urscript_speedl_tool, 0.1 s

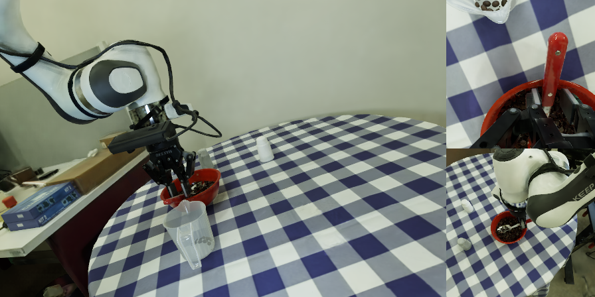R -190 260 579, -2 99 -10, -97 0 24, 30. Camera 326, -10 31 95, 95 31 0

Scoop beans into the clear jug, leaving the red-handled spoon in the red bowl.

speedl(in_tool([0.012, -0.003, -0.083, 0.00, 0.00, 0.00]), a=5)
rq_move(150)
